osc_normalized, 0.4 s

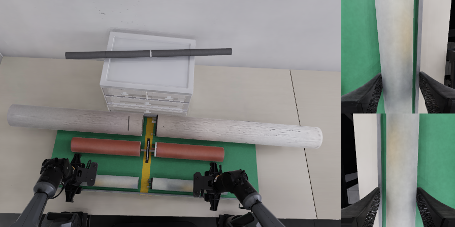R 130 -187 86, 2 25 -97, 100 -4 1, 53. L 145 274 84, 0 -8 -100, -100 3 0, 54. Camera -15 0 1124, 39 -5 -92, 2 -100 6

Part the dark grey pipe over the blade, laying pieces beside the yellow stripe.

[0.118, -0.001, 0.265, 0.001, -0.048, 0.019, -0.10, 0.116, -0.001, 0.272, -0.006, -0.061, -0.001, -0.10]
